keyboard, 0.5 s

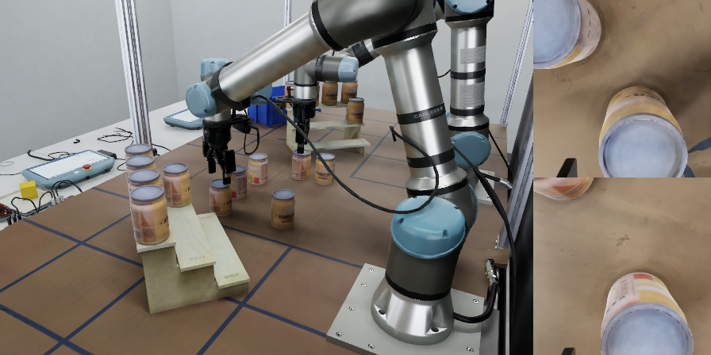R 121 488 1312, 0 100 0, 22 0 97, 87. L -131 485 1062, 0 100 0, 54 0 -84, 87. Camera 593, 0 41 91, 100 0 0

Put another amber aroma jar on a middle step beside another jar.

R> f22 w1 x6 L> f22 x6
